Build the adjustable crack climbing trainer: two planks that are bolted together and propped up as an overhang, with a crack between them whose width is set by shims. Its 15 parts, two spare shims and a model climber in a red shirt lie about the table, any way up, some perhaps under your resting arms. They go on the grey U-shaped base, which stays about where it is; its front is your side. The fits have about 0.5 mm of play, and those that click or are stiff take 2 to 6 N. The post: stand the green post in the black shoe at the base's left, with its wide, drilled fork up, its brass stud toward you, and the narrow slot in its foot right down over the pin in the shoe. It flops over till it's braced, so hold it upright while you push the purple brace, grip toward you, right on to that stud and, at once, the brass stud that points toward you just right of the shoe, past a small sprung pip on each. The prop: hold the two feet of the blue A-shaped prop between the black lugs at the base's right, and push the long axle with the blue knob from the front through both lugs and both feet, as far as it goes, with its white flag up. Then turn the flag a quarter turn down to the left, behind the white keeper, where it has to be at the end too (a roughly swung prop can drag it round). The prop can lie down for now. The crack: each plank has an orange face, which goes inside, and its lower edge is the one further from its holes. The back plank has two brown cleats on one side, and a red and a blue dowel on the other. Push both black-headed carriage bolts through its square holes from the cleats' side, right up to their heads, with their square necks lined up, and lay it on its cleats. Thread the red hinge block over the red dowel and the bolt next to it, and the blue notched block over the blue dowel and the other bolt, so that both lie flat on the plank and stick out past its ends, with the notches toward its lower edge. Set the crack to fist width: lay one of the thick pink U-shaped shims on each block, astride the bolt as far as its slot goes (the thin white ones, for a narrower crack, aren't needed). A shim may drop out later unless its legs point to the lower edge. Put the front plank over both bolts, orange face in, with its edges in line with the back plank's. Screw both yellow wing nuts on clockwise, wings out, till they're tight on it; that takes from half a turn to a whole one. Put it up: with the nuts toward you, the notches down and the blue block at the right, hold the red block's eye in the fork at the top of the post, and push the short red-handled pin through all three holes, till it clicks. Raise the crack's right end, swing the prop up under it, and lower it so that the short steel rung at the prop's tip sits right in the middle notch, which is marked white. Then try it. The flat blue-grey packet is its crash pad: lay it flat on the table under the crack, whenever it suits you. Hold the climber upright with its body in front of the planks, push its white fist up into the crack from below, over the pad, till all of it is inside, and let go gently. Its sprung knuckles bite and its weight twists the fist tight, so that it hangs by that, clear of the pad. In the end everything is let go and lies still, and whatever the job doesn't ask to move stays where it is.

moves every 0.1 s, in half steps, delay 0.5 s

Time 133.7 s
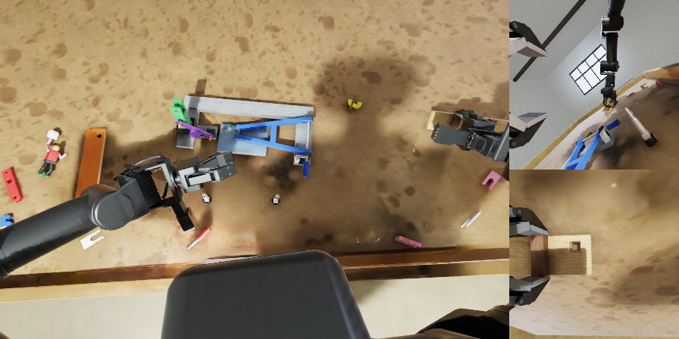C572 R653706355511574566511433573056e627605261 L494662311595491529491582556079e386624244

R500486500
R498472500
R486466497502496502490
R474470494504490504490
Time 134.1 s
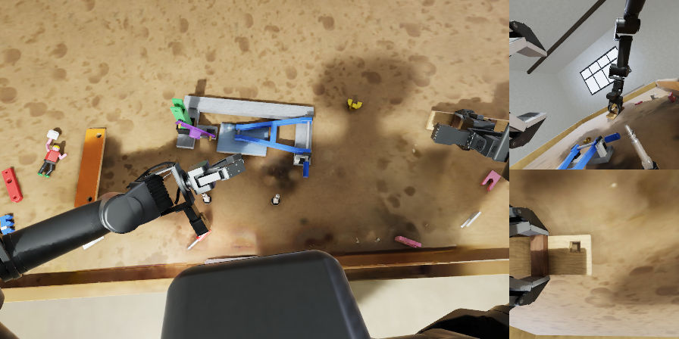C572 R653706355511574566511433573056e627604261 L497662311594487533494586550079e388627245

R449476486504480504490
R429478480503472506490
R400474471507464509490
R387468466511458509490
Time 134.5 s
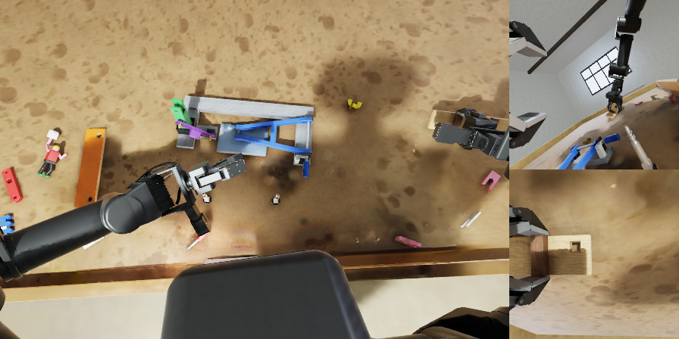C572 R653703355511575565510434574056e628603258 L498662311594487533494586550079e388627245

R373466461513452511490
R373464463515452511490
R371462463517454512490
R371462463519454512490
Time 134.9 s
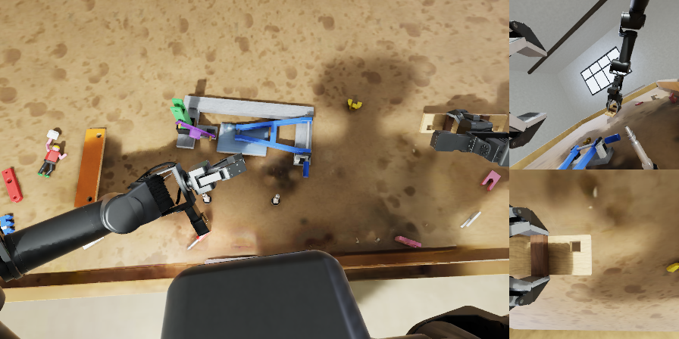C572 R641698351498574568499432574056e632601251 L498662311594487533494586550079e388627245

R369464460523454512490
R371464461523454512490
R369466457523456512490
R369468457525456512490
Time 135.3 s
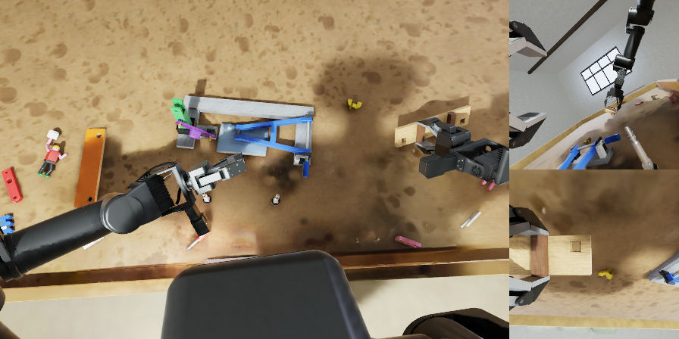C572 R615693342470567568479426564056e635601241 L498662311594487533494586550079e388627245

R367470454527456514490
R368470452527458512490
R368472452529460513490
R366470452531460517490
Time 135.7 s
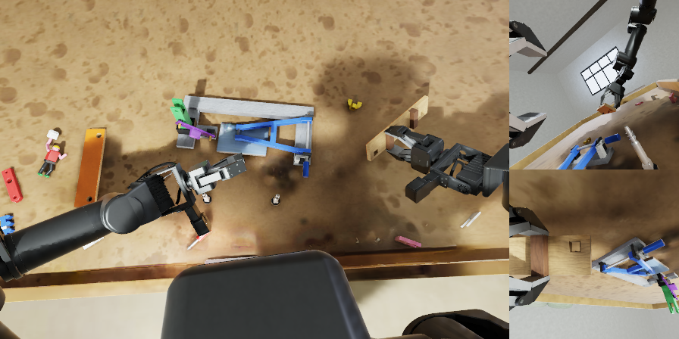C572 R589686334443553563467415541056e635602239 L498662311594487533494586550079e388627245

R366472448531462517490
R366474446533464517490
R370474447532466519490
R372474447532468521490
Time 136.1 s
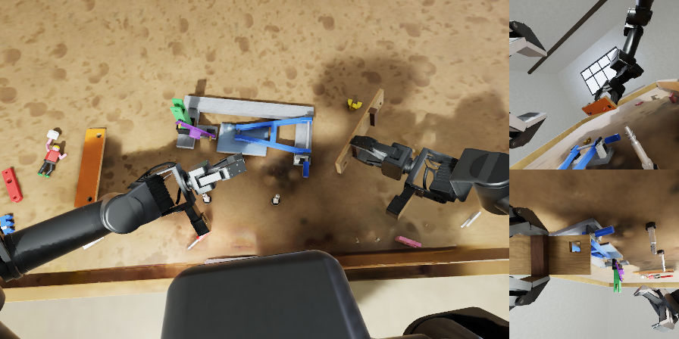C572 R559678325419532550468406507056e633601246 L498662311594487533494586550079e388627245

R386476452528472519490e447518578
R398480455525476518490e446522570
R419484465521480516490
R432488470517484512490
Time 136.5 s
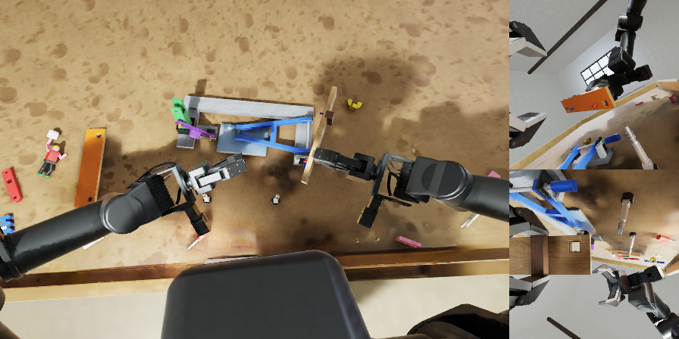C572 R536672317407513536479404480056e628601258 L498662311594487533494586550079e388627245

R455490482511490509490
R471492485507494507490
R487496493
R494498495
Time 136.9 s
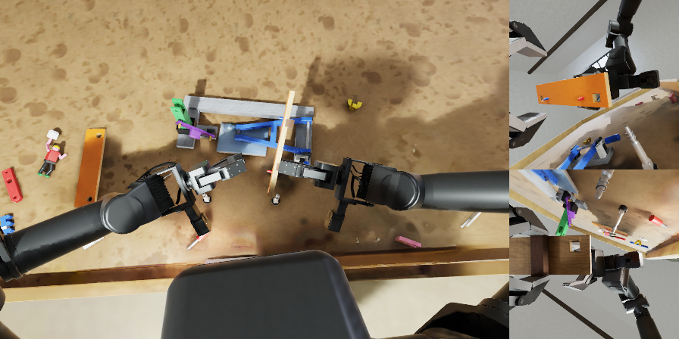C572 R512667308402493517499410456056e618605273 L498662311594487533494586550079e388627245

R498498498
R498498498
R498498498
hold
